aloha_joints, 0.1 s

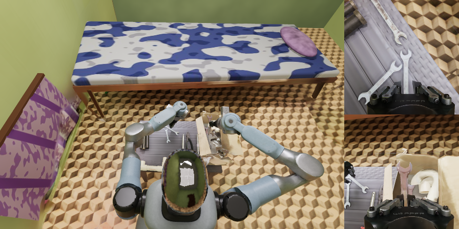R joints -134 -24 111 116 151 -36 62, 510 -217 267, 47 13 -87, 7 -99 -11, 8. L joints 161 84 -122 -51 -158 -14 -84, 618 43 53, 11 17 -98, 83 -55 0, 23. Camera -116 40 1278, 57 0 -82, 2 -100 1
[2.810, 1.470, -2.126, -0.888, -2.757, -0.248, -1.472, 0.23, -2.336, -0.414, 1.943, 2.031, 2.639, -0.624, 1.083, 0.07]

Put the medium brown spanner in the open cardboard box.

[2.810, 1.470, -2.126, -0.886, -2.759, -0.248, -1.471, 0.23, -2.402, -0.510, 1.877, 1.887, 2.647, -0.659, 1.102, 0.00]
